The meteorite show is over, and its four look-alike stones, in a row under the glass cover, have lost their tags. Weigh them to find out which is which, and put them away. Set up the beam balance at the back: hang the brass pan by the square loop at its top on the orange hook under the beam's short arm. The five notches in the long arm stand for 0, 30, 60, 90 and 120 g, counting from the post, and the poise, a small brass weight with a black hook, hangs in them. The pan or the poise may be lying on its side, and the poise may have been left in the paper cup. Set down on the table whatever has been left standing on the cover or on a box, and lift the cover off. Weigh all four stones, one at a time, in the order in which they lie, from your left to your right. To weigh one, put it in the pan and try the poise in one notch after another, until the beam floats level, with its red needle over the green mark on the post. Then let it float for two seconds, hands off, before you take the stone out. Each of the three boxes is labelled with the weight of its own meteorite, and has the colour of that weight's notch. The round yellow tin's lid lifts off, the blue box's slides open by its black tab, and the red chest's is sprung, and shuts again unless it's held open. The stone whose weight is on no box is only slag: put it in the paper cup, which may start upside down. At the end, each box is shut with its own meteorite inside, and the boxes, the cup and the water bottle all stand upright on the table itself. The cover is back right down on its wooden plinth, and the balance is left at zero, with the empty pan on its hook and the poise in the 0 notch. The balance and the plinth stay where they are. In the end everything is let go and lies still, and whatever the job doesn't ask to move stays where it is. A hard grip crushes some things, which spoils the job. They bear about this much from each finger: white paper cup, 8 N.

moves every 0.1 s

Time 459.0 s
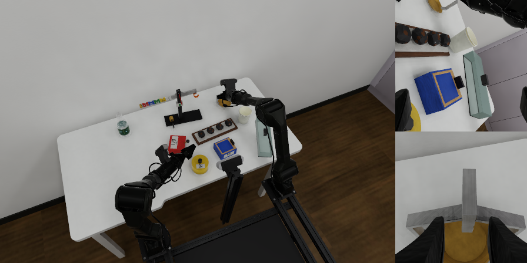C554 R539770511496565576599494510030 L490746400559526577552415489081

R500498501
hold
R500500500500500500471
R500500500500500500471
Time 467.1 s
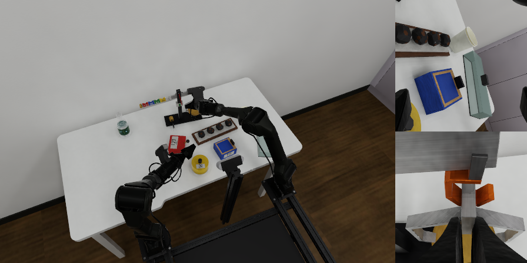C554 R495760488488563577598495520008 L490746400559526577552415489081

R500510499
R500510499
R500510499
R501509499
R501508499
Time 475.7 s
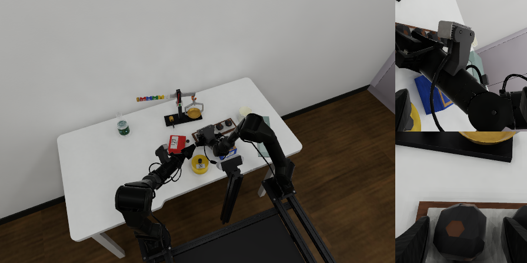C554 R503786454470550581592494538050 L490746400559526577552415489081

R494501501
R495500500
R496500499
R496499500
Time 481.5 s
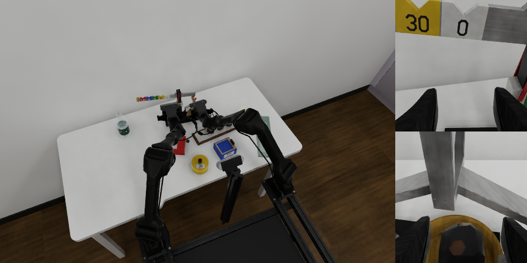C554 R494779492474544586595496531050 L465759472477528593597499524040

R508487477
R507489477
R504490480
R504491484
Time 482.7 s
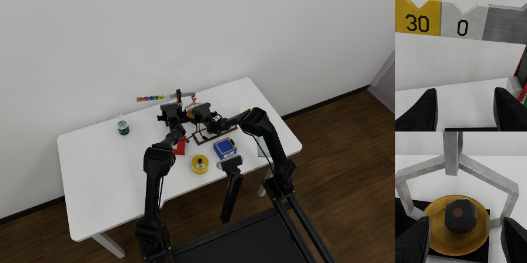C554 R499773482474545586595495532050 L465759472477528593597499524040

R500498496
R500498497
R499498497
R499498497
R499498497
R499499497
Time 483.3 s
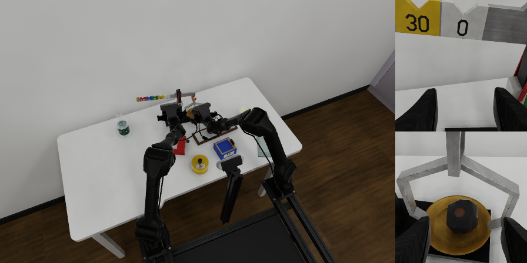C554 R498772481473544586595495532050 L465759472477528593597499524040

R500500499
hold
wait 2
L494503494495502502500
L489507488490503504500
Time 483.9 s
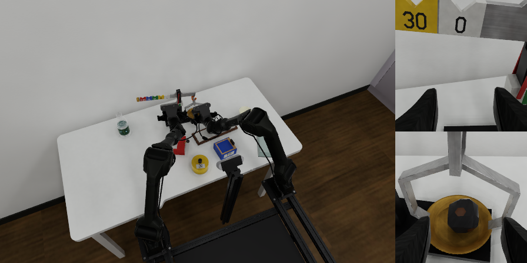C554 R498772481473545585595495532050 L466760471478530593597500523040

L482511477485505506495
L476511470482506507495
L475511464481508506495
L478511460480510506495
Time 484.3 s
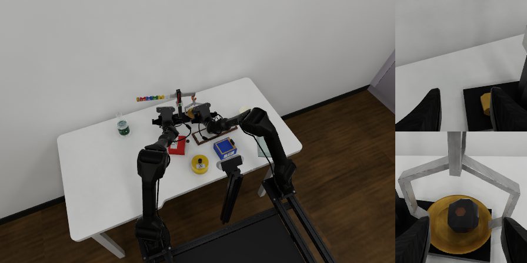C554 R498772481473545585595495532050 L459763461483547587599510513034

L486507471487507504495
R501486496500496504500 L490506470488508503495
R501472491499493507500 L491507465488509502495
R499471491499493508500 L493505468489509502495
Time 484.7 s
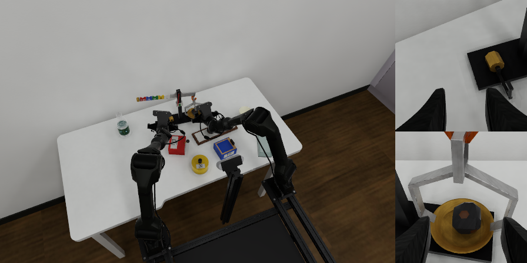C554 R498767479468544584593500535050 L456765450490559580599515501027

R497469487497492509500 L493504466490510501495
R495469482495490511500 L495504462490511501495
R494471480494489510500 L496504462490511500495
R492475478492489510500 L498504460490512500500
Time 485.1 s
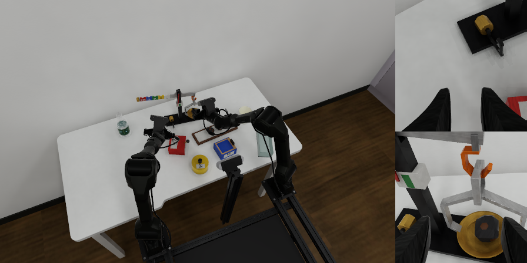C554 R497756474455542579589513543050 L455766438499567574598514488021

R491480475489490508500 L500505457491513500500
R491485475488491507500 L501505457492513500500
R492490474486492506474 L504504456493514499500
R493493475485494504474 L506503455494513497500
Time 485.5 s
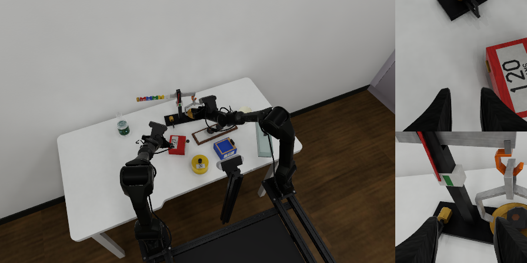C554 R494751467445547568583528548033 L454767425510574567595513472021

R493496475484495503486 L508502454494513496500
R493498476484496501500 L511501453495514496500
R492497477484497501500 L513500453496515495500
R491497477484497500500 L515499453497515495500
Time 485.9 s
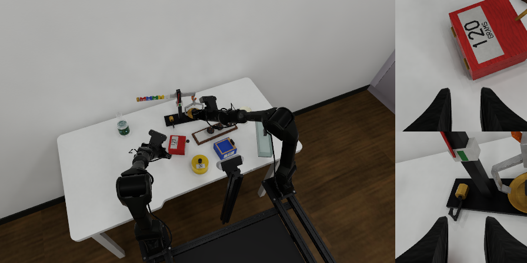C554 R493751460442558557582538544025 L457766410523576560590507458021

R490497477484498499500 L517497454499515495500
R489498476483499498500 L519495455500515494500
R489499477483500498500 L519495456501515494500
R488501474481500496500 L519494460502514493500
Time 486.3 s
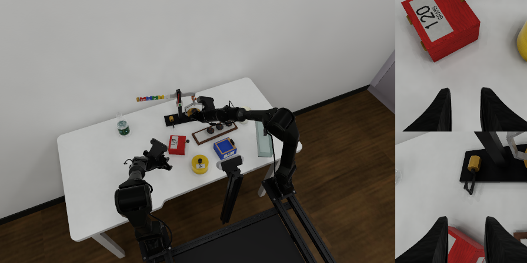C554 R490751453443569545582545535025 L461765396536575556582502443021

R487502471479500494500 L519494463503512493500
R488505473479504491500 L514495475503508495500
R491511476479507488500 L508497486502504497500
R496516485483512485500 L503499494
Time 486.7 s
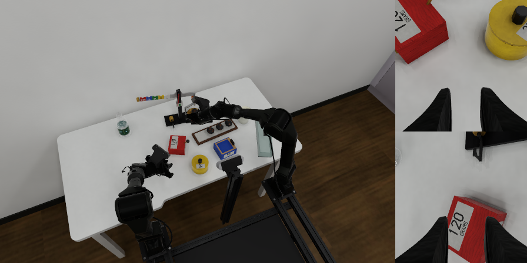C554 R487751445450581531587545520025 L465764390544572554577501436021

R499517491486515483500 L501499496
R499517498491517482500 L501500496
R499516503495519481500 L501500496
R497516510500520482500 L501500497
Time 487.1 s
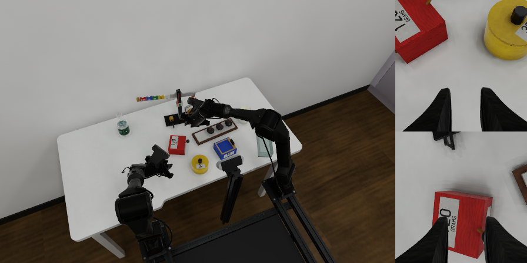C554 R486755445471591530595531499025 L465764389545571554577500436021

R496517514503520482500 L501500498
R490521520509517483500
R484524525514514483500
R479528526516505485500
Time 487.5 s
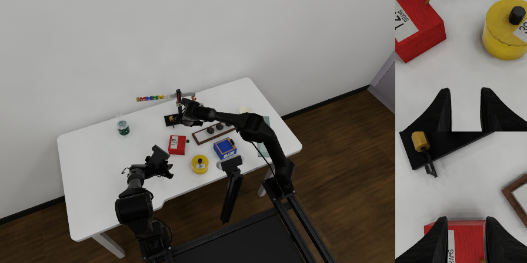C554 R482760451492591542597516484025 L465763389545571554577499436021

R477530526517498487500
R482524521513495490500
R482523519512490491500
R482521516511487491500
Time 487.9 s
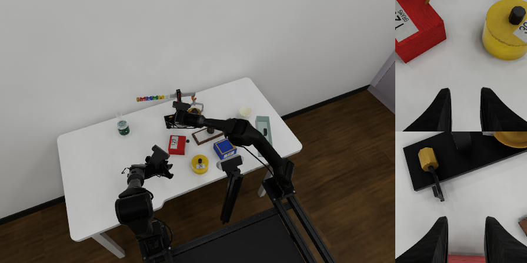C554 R475768458498584553599508491025 L465763389545571554577499436021

R484518513509486491500
R485517511508486493500
R486515509507486494500
R487513508507487495500
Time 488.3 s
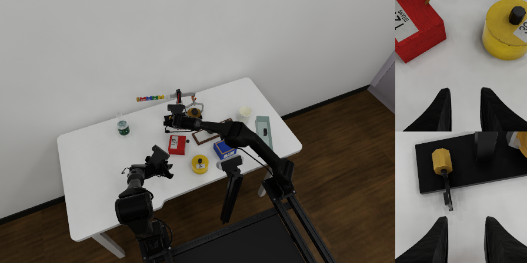C554 R471773461495581559600501506025 L465763389545571554577499436021

R489512508506489495500
R492510507505492496500
R493508506504493496500
R494508507504493496500
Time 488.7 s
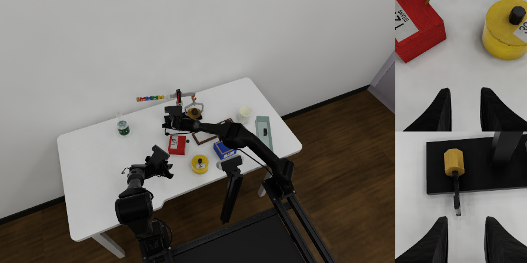C554 R468775462493579561599498515025 L465763389545571554577499436021

R494508507504493496500
R494509508504493496500
R496507507504495497500
R498505505503497498500
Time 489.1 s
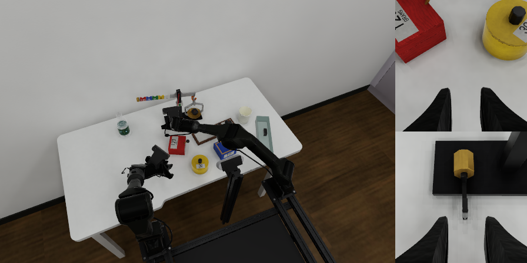C554 R466777463491578562598495521025 L465763389545571554577499436021

R499504504502498498500
R500504504
R501504504
R501504503
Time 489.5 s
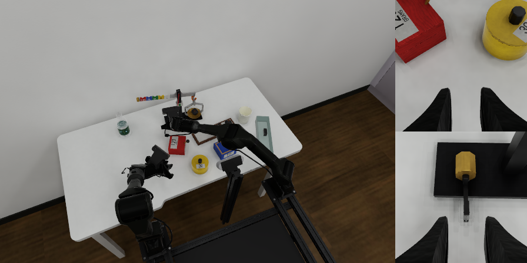C554 R466777463490577563597494522025 L465763389545571554577499436021

R500503502
R500501502
hold
hold
